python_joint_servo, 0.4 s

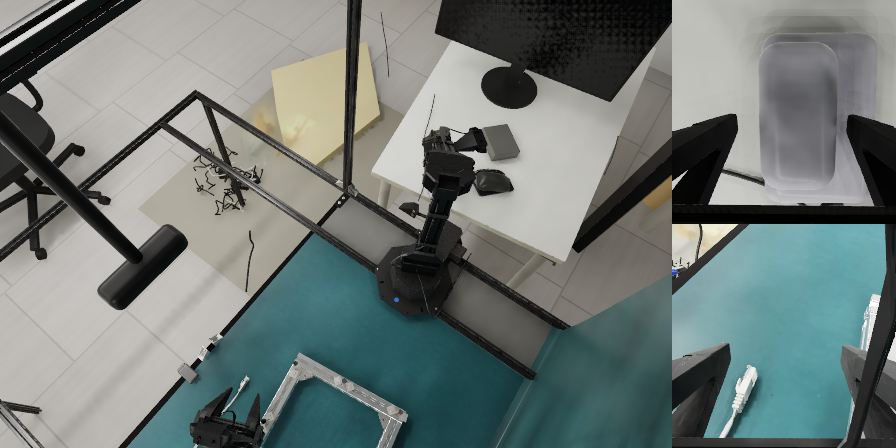R joints 19 10 51 -6 -42 -2, -155 -44 115, -36 87 -33, 91 41 9, 62. L joints -154 8 33 -26 45 87, -98 815 66, 23 26 -94, 73 -68 -1, 61. Camera 95 -17 1220, -28 37 -89, 80 60 0
right.servo_j([0.325, 0.176, 0.884, -0.110, -0.732, -0.038])
right.gripper.move(0.062)
left.servo_j([-2.684, 0.131, 0.569, -0.460, 0.789, 1.521])
left.gripper.move(0.061)

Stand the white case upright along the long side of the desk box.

left.servo_j([-2.688, 0.144, 0.573, -0.465, 0.784, 1.526])
left.gripper.move(0.062)
